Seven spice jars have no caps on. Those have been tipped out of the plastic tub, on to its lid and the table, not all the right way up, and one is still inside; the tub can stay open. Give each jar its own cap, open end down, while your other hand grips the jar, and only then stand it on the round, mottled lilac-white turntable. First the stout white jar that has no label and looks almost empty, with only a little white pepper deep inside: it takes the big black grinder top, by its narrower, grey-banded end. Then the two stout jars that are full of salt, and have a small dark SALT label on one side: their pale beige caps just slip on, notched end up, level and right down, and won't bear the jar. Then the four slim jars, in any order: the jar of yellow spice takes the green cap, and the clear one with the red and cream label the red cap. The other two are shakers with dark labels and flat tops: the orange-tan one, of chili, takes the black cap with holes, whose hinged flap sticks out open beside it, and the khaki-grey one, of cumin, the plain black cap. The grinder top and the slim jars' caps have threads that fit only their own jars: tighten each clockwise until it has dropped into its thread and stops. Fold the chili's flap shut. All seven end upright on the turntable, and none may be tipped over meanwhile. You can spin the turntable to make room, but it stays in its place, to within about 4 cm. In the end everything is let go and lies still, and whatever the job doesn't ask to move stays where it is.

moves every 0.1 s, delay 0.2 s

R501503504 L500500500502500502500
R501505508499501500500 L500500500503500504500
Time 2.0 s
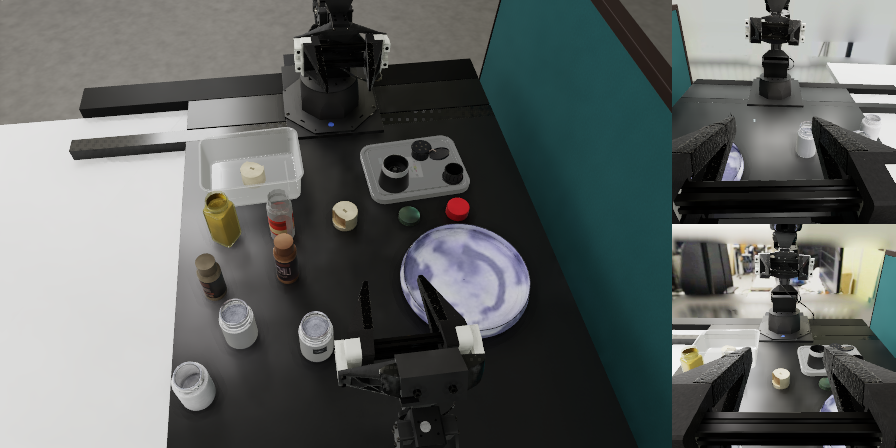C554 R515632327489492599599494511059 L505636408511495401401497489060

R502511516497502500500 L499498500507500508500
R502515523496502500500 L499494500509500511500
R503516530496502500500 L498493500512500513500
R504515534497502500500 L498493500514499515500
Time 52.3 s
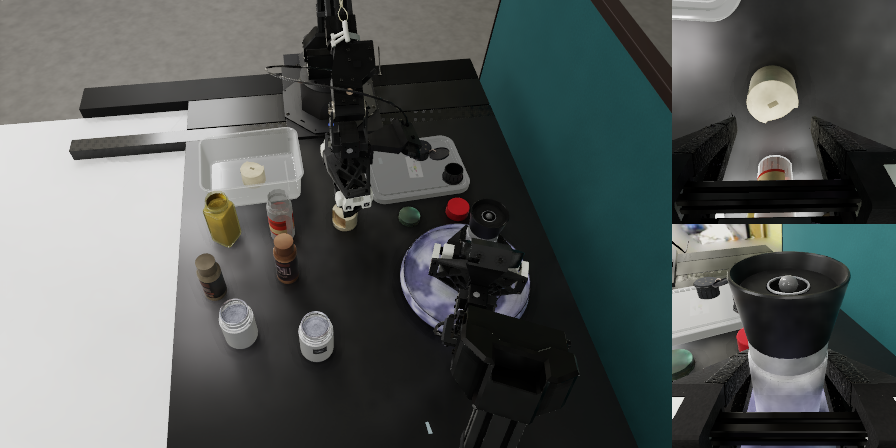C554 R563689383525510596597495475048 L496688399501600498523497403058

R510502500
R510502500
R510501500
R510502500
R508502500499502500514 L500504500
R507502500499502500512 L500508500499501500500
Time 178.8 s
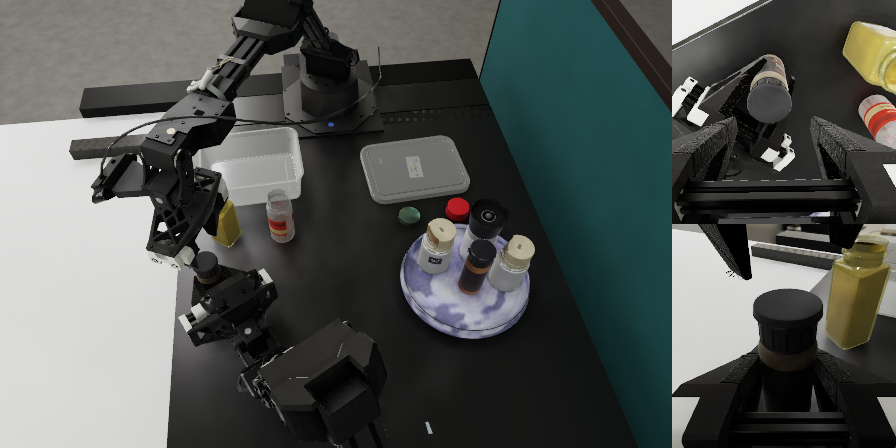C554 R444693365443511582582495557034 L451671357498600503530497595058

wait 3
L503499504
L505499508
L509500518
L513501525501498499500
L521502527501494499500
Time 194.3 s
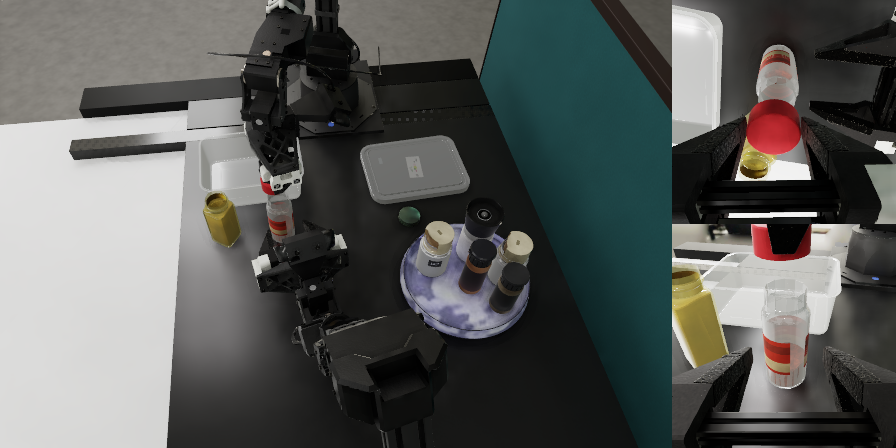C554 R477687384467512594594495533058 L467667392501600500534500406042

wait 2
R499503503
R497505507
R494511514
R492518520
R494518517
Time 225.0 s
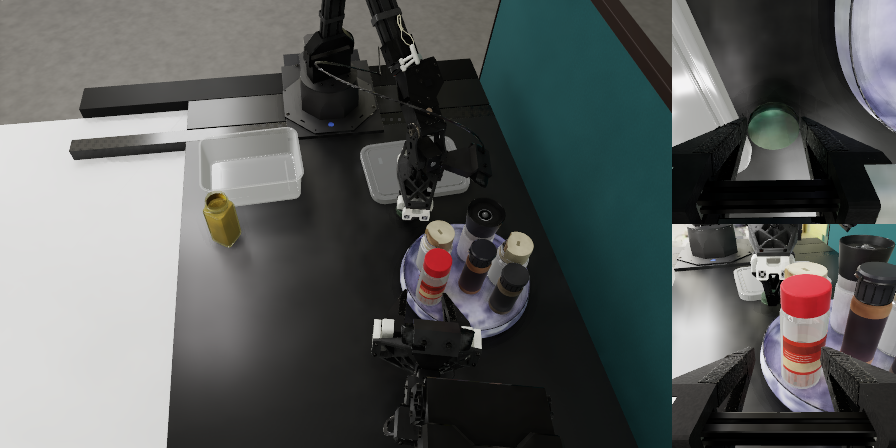C554 R532683349508511599600495492056 L526697404500600501494501400041

R476498501500487500500 L479465492498492499490
R474497503500485500500 L475462491498492499490
R482497503501490500500 L483471492497495499490
R478496508501487500500 L483473493497492499490
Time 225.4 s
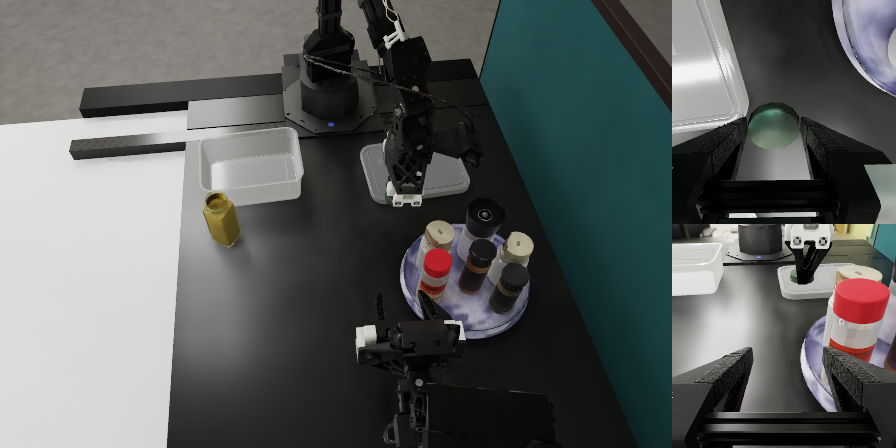C554 R522682349491512599599495510058 L519686403500600501503501400041

R470495514502483500500 L480470493498488499490
R464496518501480500500 L471467492498487499490
R462497520501480500500 L467468491498488499490
R461497521501479499500 L465473491498488499490
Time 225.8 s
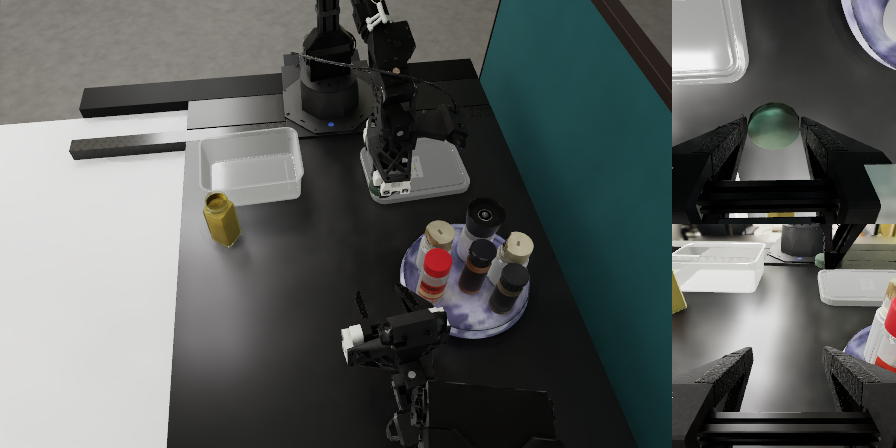C554 R513682352474511596596496527058 L511678401501600501515501401041

R459497521501479499500 L464477492498489500490
R459497521501479499500 L462482492498489500490
R458496521501480499500 L461485491497489500490
R459496521501480500500 L459487491497488500490
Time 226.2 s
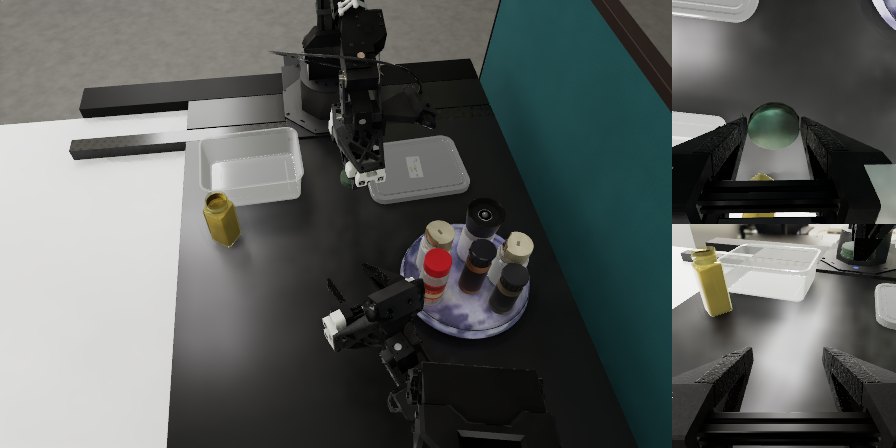C554 R501681359452511587587496549058 L498671399501600502529501404041

R459496521502481500500 L459489492498488500490
R460495522502482499500 L459490491498488500490
R461495523502483499500 L459492491498488500490
R461495525502484499500 L459495491499488500490
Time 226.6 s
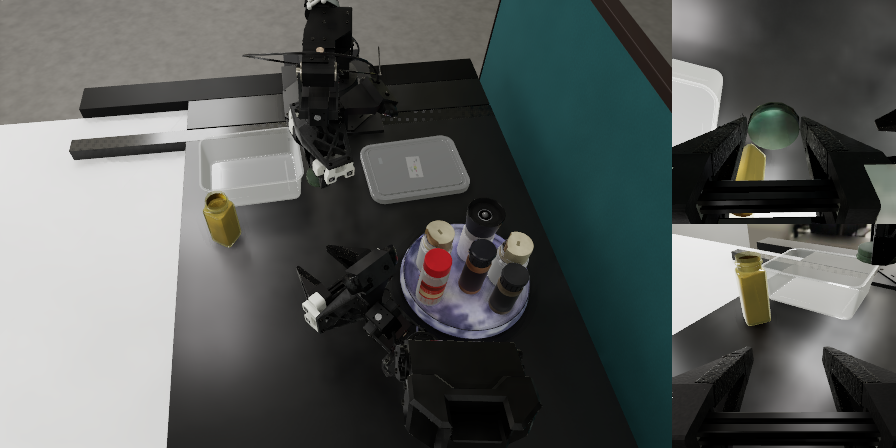C554 R487681366433511574574497567058 L483669396501600501544500410041

R463494526502486500500 L459496492500488500490
R463494526502487500500 L459496492499487500490
R463493526502487500500 L459496492499487500490
R464494525503488500500 L458496492499486500490
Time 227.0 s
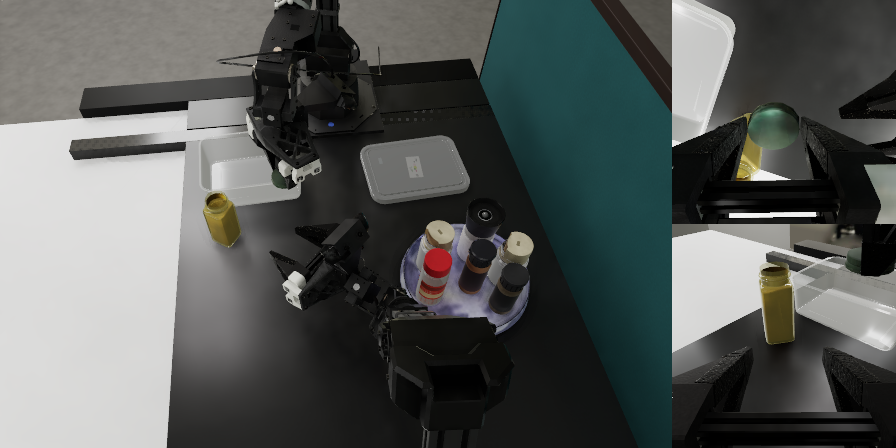C554 R475681374421511561561498579058 L469668393502600501558500418041

R468496522503490500500 L461496492500487500490
R477496515502494500500 L473496493499491501490
R485493510503496500500 L480496494499494501490
R490493507503498500500 L482496494499494501490
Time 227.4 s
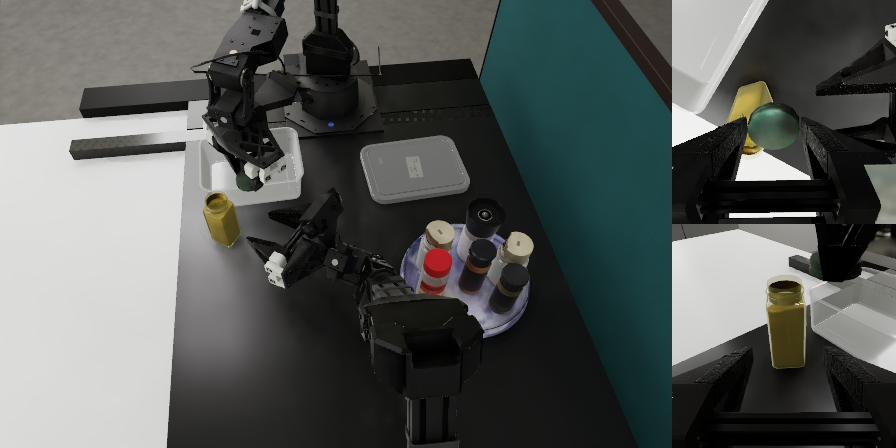C554 R464682381414511550550498586058 L455668391502600502570500429041

R491493507 L484496495499496501490
R489493506 L487496496499498500490
R488493506 L490496496499497500490
R489493506502499501500 L491496496499497501490
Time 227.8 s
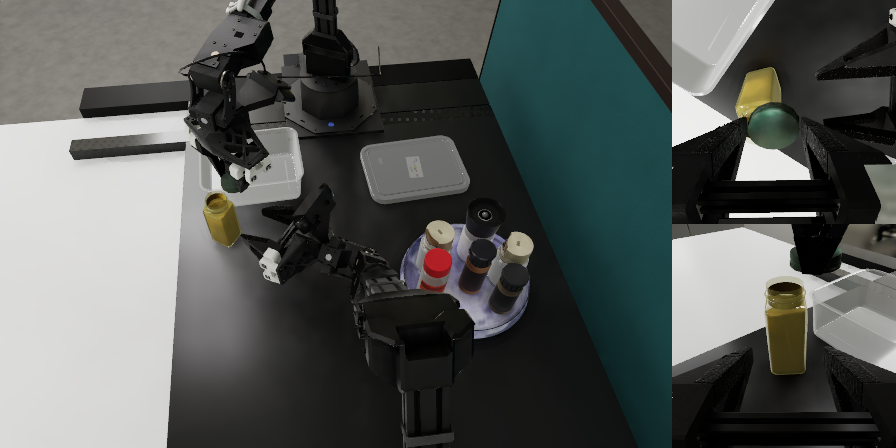C554 R461683383413511548548497588058 L450667390502600501574500433041

R489493507 L491496496
R490493507 L490496496500498501490
R489492507 L490496496
R489493506502499501500 L490496496499498501490
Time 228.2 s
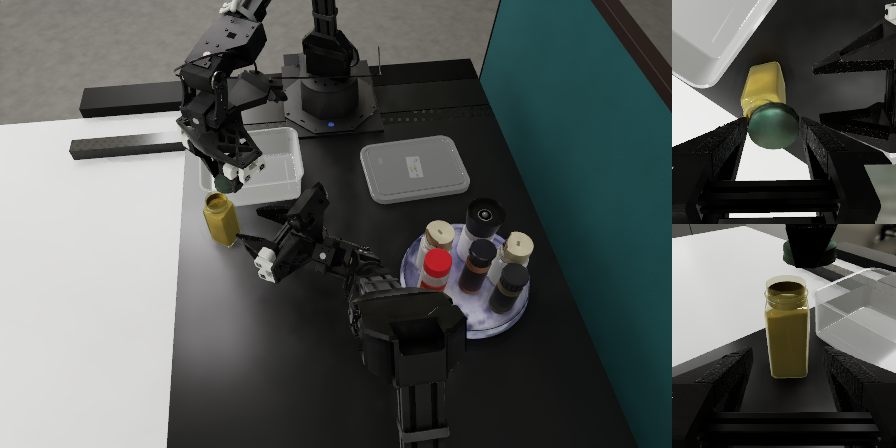C554 R459685384413512548548497588058 L448667389502600501576499435041

R489493506 L491496496
R490494506 L491496497
R491492505 L491496496499498501490
R493490504 L490496496
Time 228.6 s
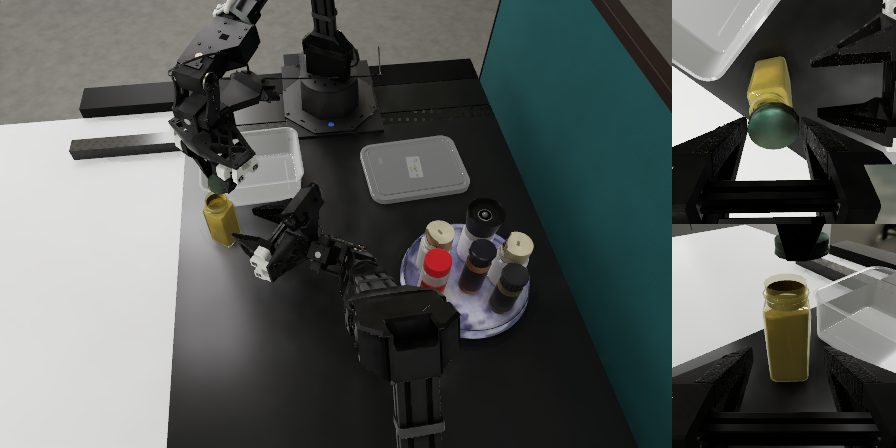C554 R457686385413512547547498588058 L445667389502600502576500436041

R495489503 L493495496
R495489503 L496496497
R495489503 L498496497
R496491503 L498496497
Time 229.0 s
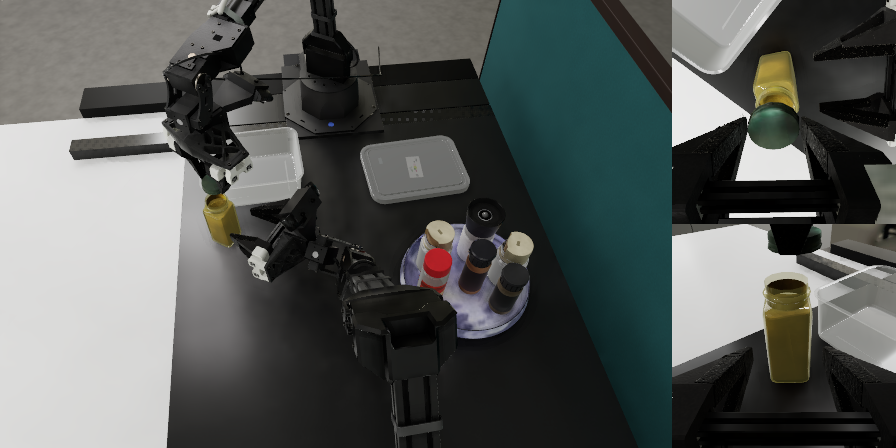C554 R456687386412512547547497588058 L443667389502600502577500436041

R498492502 L498496497
R499494501 L498496497
R500496500 L498497498
R500496500 L499498498
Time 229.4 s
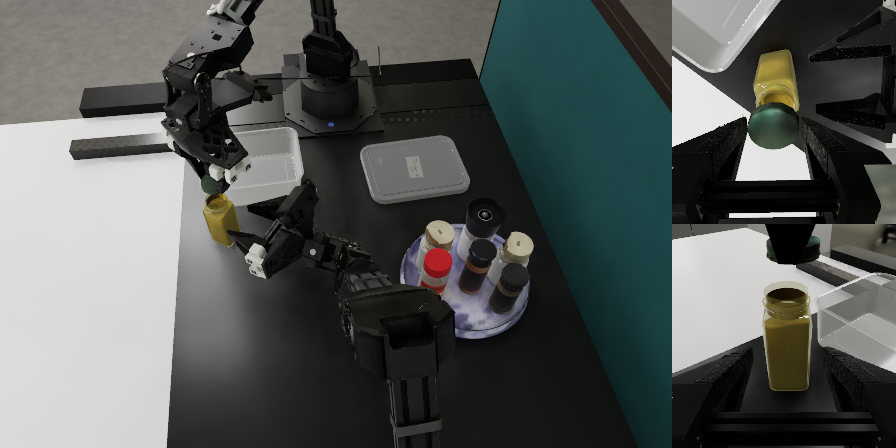C554 R455685386412511547547497588058 L443667388502600501577499436041

R500496500
R500496500
R500497500
R500498500
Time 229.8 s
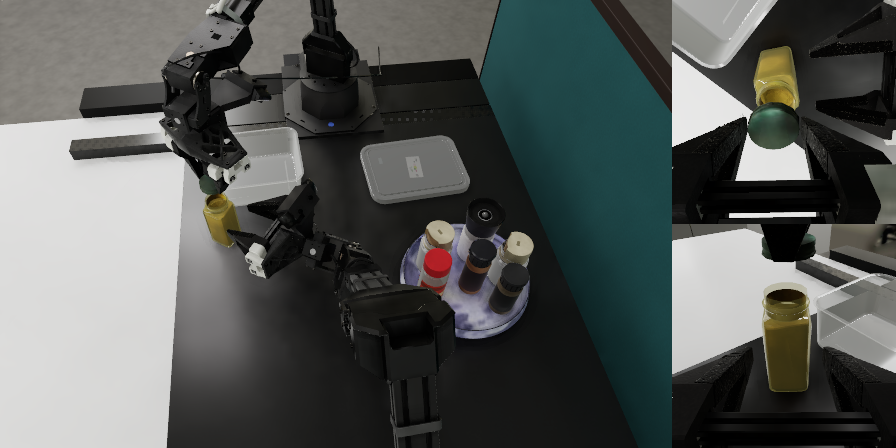C554 R455685387412510547547497588058 L442667388501600501577500437041

hold
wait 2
R497503501
R494505503
R486512506
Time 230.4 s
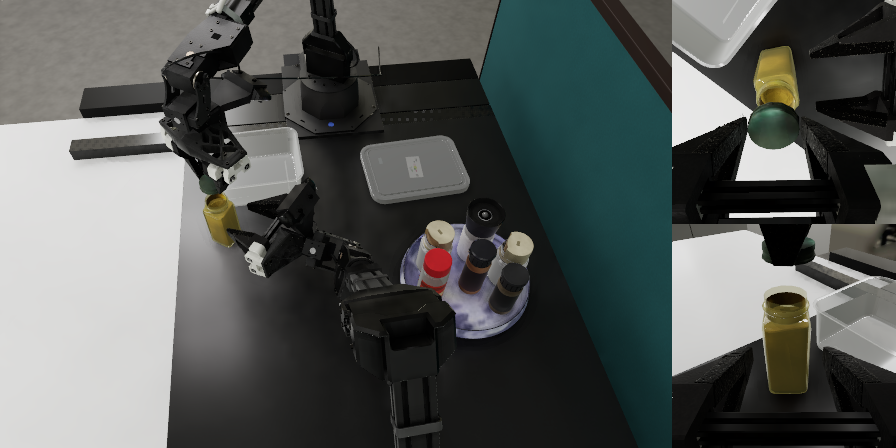C554 R455684387412510547547496588058 L442666388501600501577500437041

R480520509500501499500
R482522507
R486519505
R492515504
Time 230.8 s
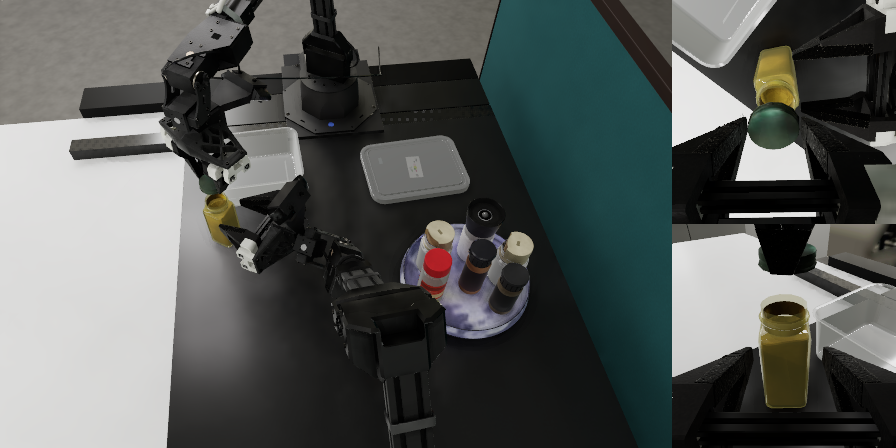C554 R451685389413509548547495588058 L442666388501600501577500437041

R495514504
R495513504
R494514503
R493514503
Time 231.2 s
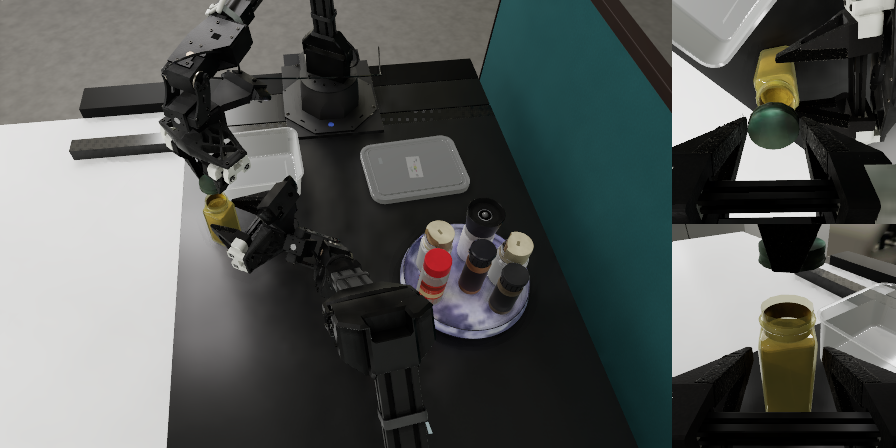C554 R447686391413509548548495588058 L442666388501600501577500437041

R493514503
R493514503
R493513503
R492512503 L500502501
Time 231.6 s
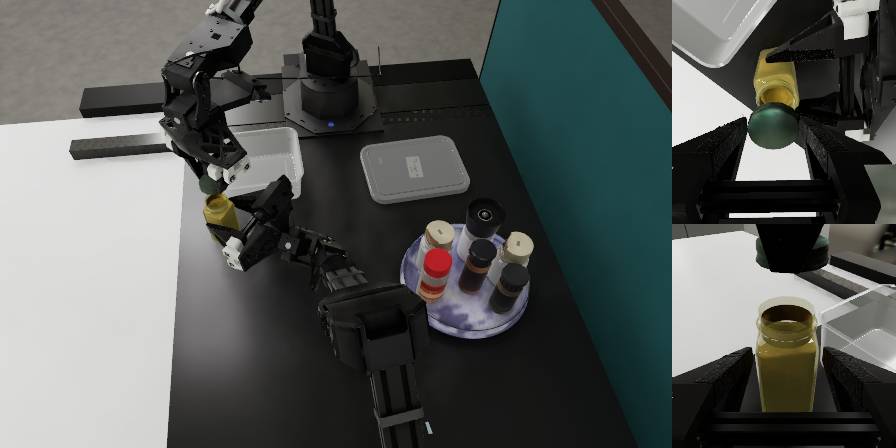C554 R445687392413509548548494588058 L442666388501600501577500437041

R493512504 L499505501
R496512503 L499508501
R498512501 L500510503
R500512500 L500511504
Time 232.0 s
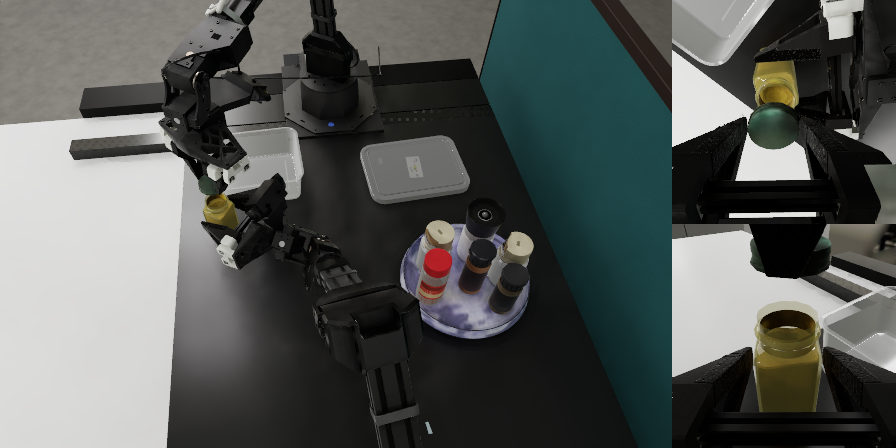C554 R442688393413509548548494588058 L442667387501600500578499437041

R500511500 L500511504
R500511500497500500460 L500511505
R500511500497500500460 L500511505
R500508499499500500460 L500508505
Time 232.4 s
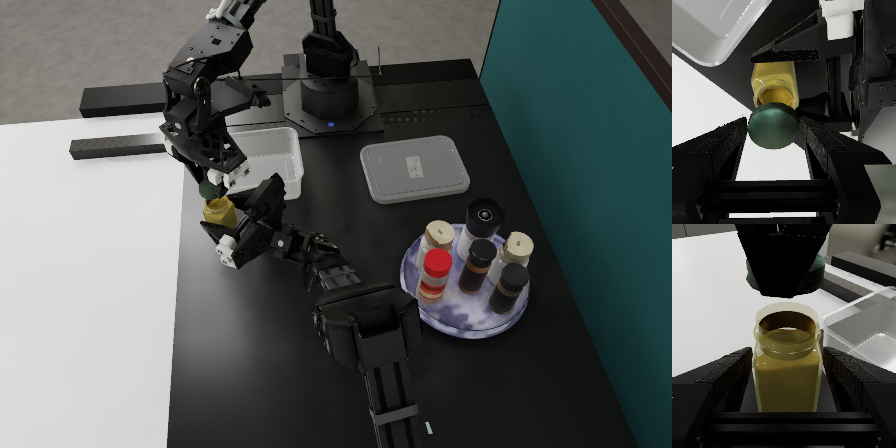C554 R442688394413509548548494588051 L442669387501600500578499437041

R500507499499500499461 L500506504
R500508498499500499461 L500504504
R500507498499500499461 L501504504
R500507498 L500504504
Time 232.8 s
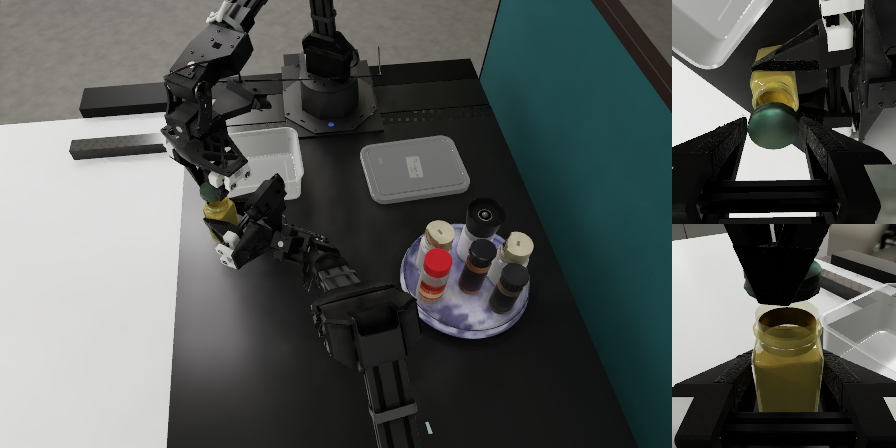C554 R442689394413509548548495588039 L442670387501600500578499437041

R500506498 L500504505
R500506499 L500503504
R500506499 L500502502
R500506498
R500505499
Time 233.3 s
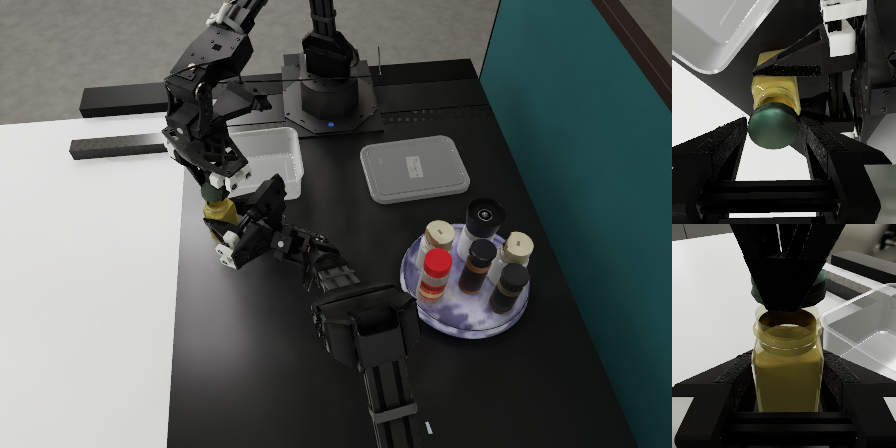C554 R442689394413509548548495588039 L442671388501600501578500437041

R500506498
R500505499
R500505499
R500505499
R500505499
R500505499 L500500500
R500505499 L500501499
R500505499 L501505499
R500505499 L502509498
R500505499 L502514499
R500505499 L502516500
R500505499 L502514500
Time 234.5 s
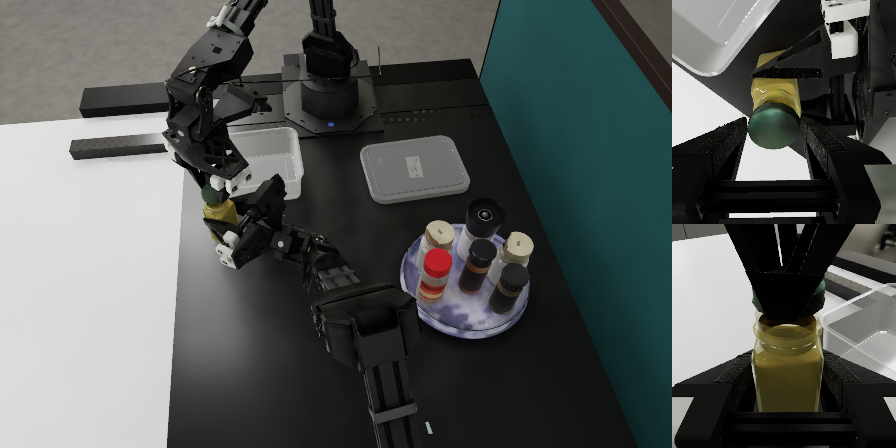C554 R442689394413509548548495588039 L442673388501600501578500437041

R500505499 L502512502
R500505499 L502511501501516499490
R500505499 L502511501502531499490
R500505499 L502510501502539499490
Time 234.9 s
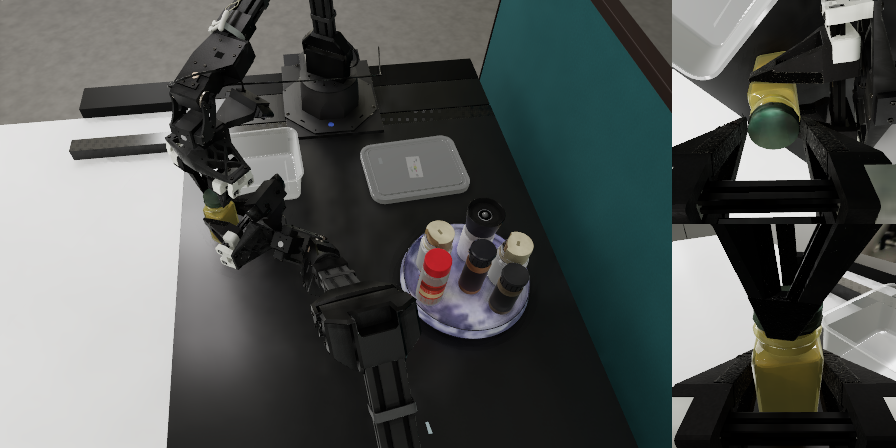C554 R442689394413509548548495588039 L442675388501600499576499435041

R500505499 L502510501502540499490
R500505499 L501510500502539499490
R500505499 L502510500502539499490
R500505499 L502510501503540499490
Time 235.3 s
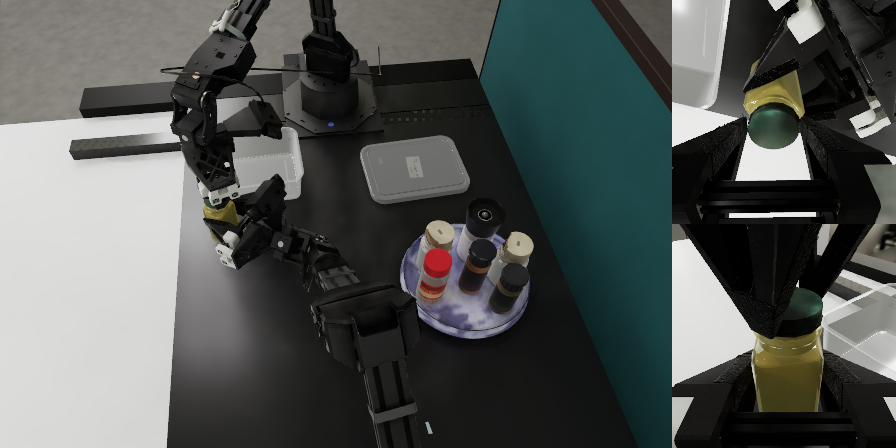C554 R442689394413509548548495588039 L442675390501600497537497407041

R500505499 L502510501503540498490
R500505499 L501508501503524498508
R501506499 L501507502502509499500
R501506499 L502506501502502499500
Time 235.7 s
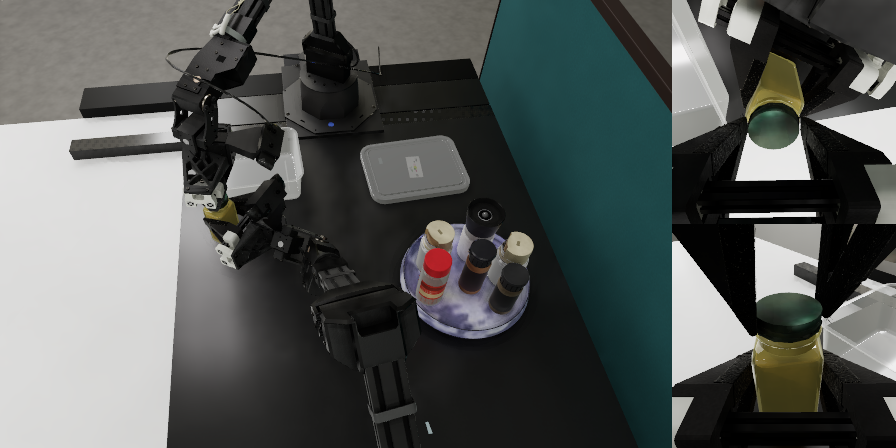C554 R442689394413508548548495588039 L442676393500600497489497401041

R501506499 L502507501
R501506499 L502507502
R501506499 L501507501502517499500
R501506499 L501507501502533499500
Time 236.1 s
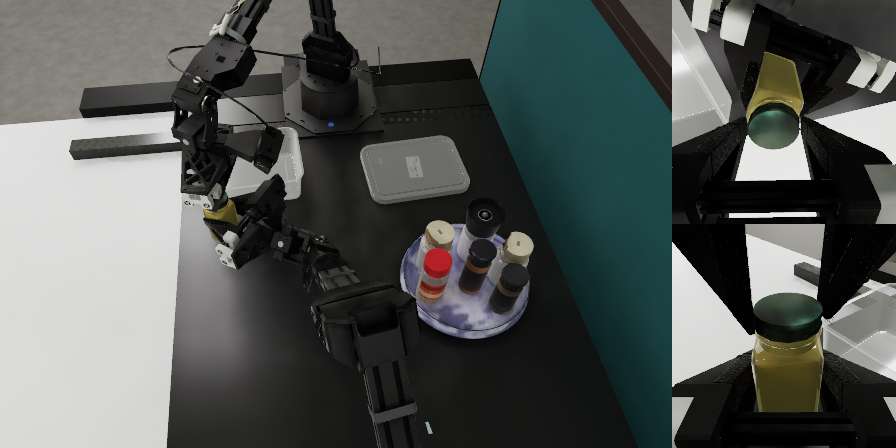C554 R442689394413508548548495588039 L442676393500600497485497401041

R501506499 L501507501502541499500
R501506499 L501506500502542499500
R501506498 L501505500502541499500
R499505498 L500503500501542499500
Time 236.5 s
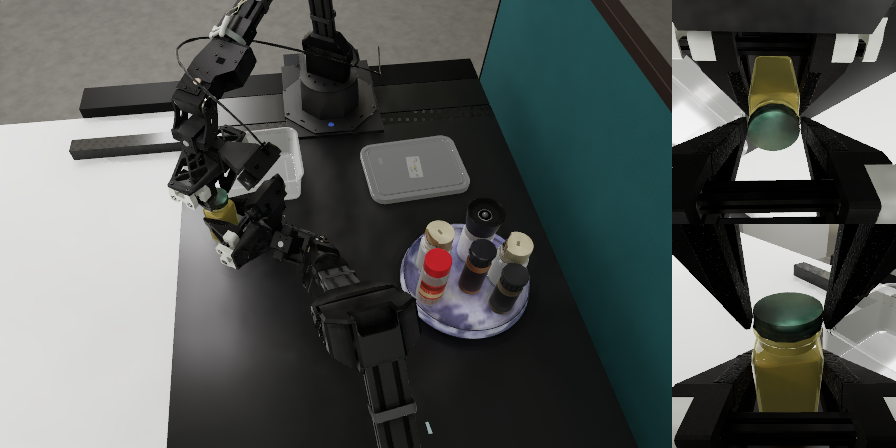C554 R442689394413508548548496587039 L444677395499600497448497415041

R500506498 L500502500501542499500
R500505497 L500501499500542499500
R500505497 L501501498500541499500
R500506498 L501499496499542499500
